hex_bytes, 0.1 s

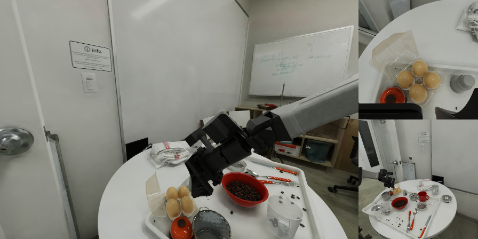R 64 299 348, -62 71 33, 48 0 88, 61. Camera 426, 0 24 97, 100 -1 0

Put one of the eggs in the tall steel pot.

80D7F988E7F281B8142F5
